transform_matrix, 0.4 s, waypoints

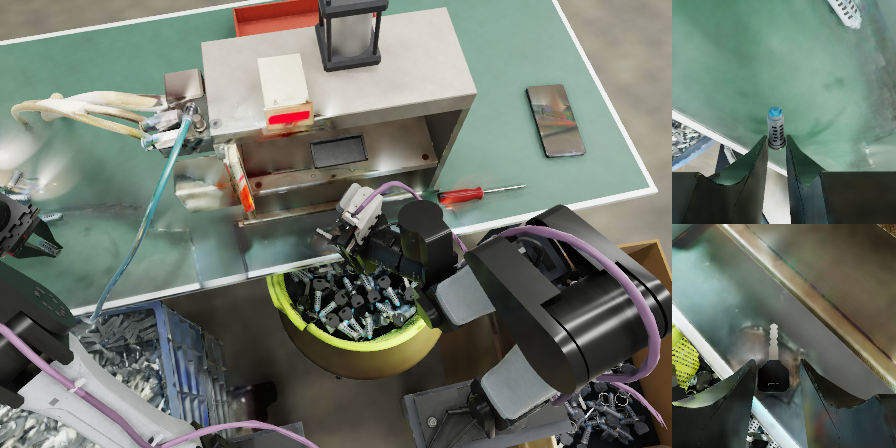R 306 -33 18, 65 66 -38, 71 -70 0, 32. L 373 415 61, 6 1 -100, 76 -65 4, 13. Camera 58 26 729, 36 -8 -93, -22 -98 0
right matrix: 0.266 0.713 0.648 0.306 0.272 -0.701 0.660 -0.033 0.925 0.001 -0.380 0.018; gripper: 0.032
left matrix: 0.645 0.762 0.056 0.373 0.763 -0.646 0.011 0.415 0.045 0.036 -0.998 0.061; gripper: 0.013

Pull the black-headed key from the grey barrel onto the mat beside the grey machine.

right matrix: 0.255 0.698 0.669 0.308 0.259 -0.716 0.648 -0.035 0.932 0.008 -0.363 0.030
left matrix: 0.642 0.766 0.032 0.389 0.764 -0.643 0.062 0.422 0.068 -0.015 -0.998 0.029; gripper: 0.000
